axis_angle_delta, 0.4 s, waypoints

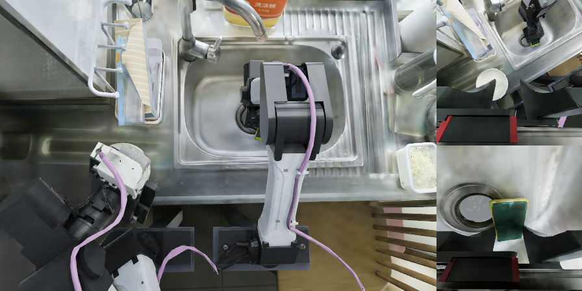R 312 -193 -163, -1 -42 -91, -19 -89 41, 61. L 157 122 156, 68 -39 -62, -50 -87 0, 59. Camera 141 0 698, 13 -5 -99, 0 -100 5

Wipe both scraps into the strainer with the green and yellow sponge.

right position: -0.7 -0.5 7.0; rotation: 0.61 -0.51 -0.60 6.0; gripper: 4.8
left position: 0.0 0.0 0.0; gripper: 6.0
